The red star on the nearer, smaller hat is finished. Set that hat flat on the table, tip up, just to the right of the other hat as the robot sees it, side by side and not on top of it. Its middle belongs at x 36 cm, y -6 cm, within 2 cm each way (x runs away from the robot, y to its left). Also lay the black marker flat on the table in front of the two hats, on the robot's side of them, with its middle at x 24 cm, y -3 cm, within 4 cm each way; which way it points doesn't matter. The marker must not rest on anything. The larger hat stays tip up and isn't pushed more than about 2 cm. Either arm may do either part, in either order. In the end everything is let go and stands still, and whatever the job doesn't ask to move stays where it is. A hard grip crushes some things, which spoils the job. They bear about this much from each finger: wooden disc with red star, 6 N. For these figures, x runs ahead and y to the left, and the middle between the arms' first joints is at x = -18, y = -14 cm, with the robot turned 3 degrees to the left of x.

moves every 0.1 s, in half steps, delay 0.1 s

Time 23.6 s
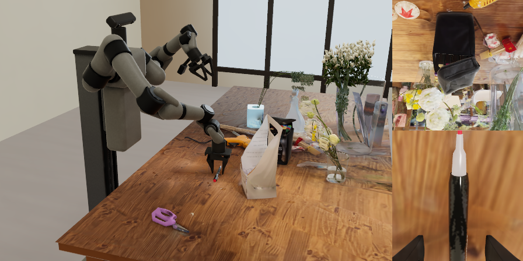C520 R525704683499600501598501480039e464613641 L518621752555581480534500594089e451620818

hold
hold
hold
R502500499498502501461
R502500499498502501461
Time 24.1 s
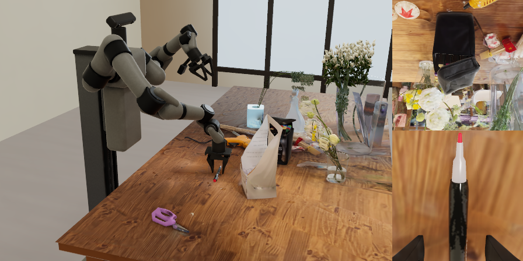C520 R525704684499600501598501480032e464614641 L518621752555581480534500594089e451620818

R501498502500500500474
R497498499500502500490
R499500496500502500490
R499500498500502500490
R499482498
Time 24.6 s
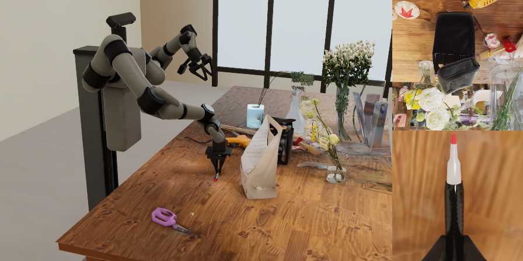C520 R526704684499600501598501480010e464613641 L518621752555581480534500594089e451620818

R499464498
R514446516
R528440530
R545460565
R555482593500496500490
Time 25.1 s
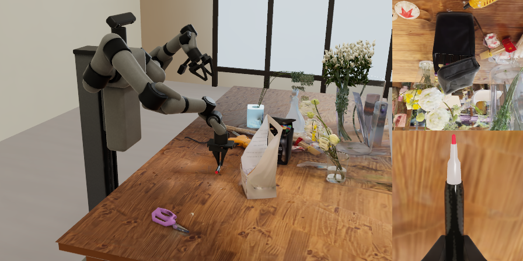C520 R529695687499600500598501478010e466610643 L518621752555581480534500594089e451620818

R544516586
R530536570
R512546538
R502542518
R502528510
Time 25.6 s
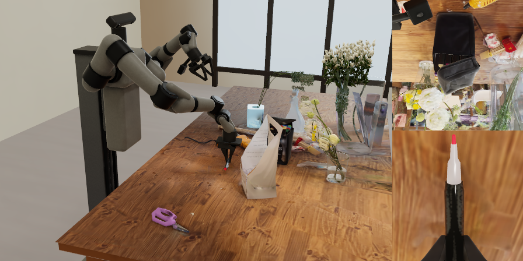C520 R537701701499600499598501479010e474614658 L518621752555581480534500594089e451620818

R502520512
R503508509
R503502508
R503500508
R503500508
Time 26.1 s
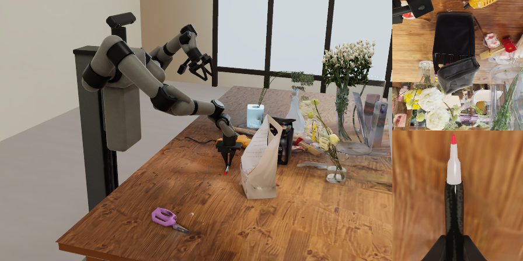C520 R537704701498600499598501479010e474617659 L518621752555581480534500594089e451620818

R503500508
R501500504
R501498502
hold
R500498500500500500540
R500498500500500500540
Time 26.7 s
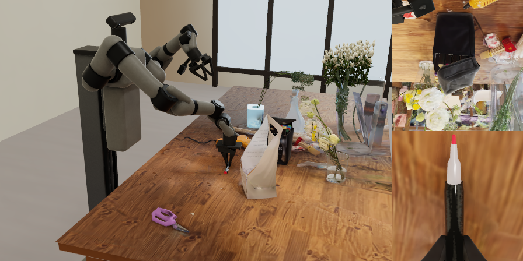C520 R537704702499600500598501480013e474616659 L518621752555581480534500594089e451620818

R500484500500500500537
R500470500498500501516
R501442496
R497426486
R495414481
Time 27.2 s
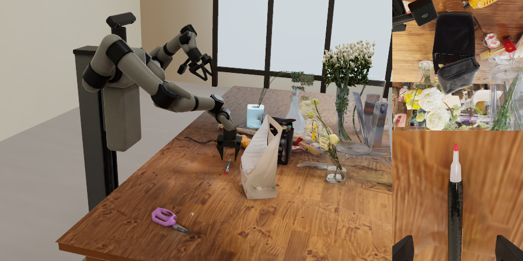C520 R537697704500600500598501481052e474613658 L518621752555581480534500594089e451620818

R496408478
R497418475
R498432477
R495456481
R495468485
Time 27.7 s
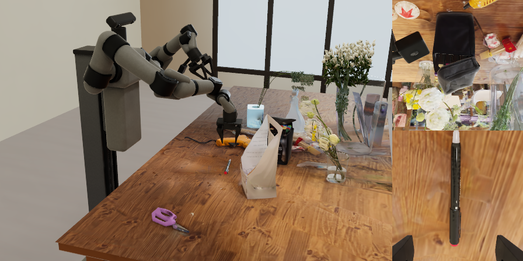C520 R537678701500600500598500482052e474601653 L518621752555581480534500594089e451620818

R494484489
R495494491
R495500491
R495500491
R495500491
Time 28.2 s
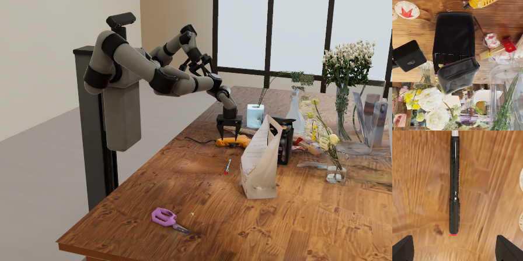C520 R537675701500600499598500481052e474599652 L518621752555581480534500594089e451620818

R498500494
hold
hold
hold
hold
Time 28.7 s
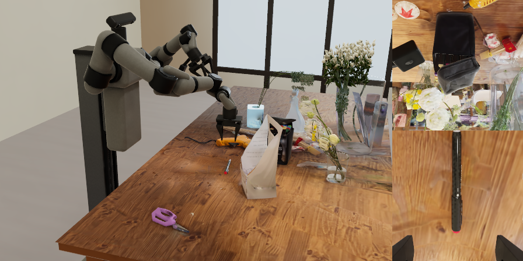C520 R536675700499600499598501480052e473599652 L518621752555581480534500594089e451620818

hold
hold
hold
hold
hold
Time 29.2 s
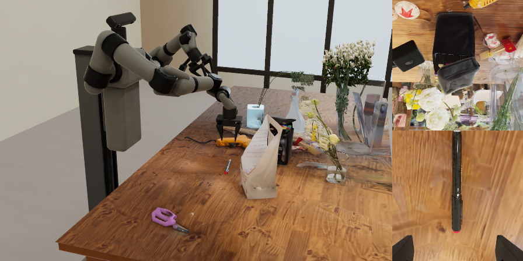C520 R536675700499600499598501480052e473599652 L518621752555581480534500594089e451620818

hold
hold
hold
hold
hold
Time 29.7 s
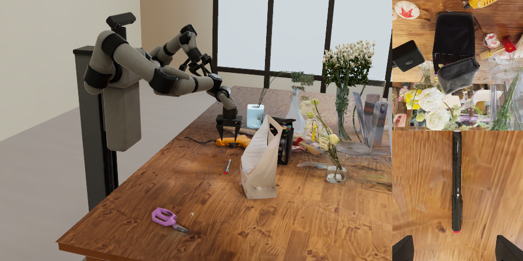C520 R536675700499600499598501480052e473599652 L518621752555581480534500594089e451620818

done
